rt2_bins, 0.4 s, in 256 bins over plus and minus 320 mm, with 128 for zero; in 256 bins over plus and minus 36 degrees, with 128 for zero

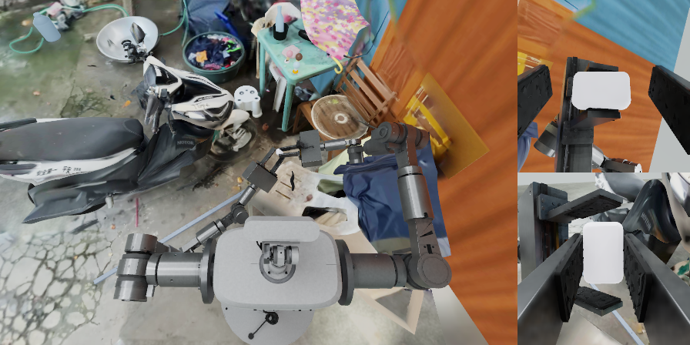R 541 -52 800, 0 96 -27, 100 -1 -4, 25. L 539 -34 789, 70 -59 41, 3 59 81, 70. Camera -120 39 1843, 47 1 -88, 1 -100 -1

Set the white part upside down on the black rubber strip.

0 128 128 128 128 128 128 255 127 134 124 128 128 128 48
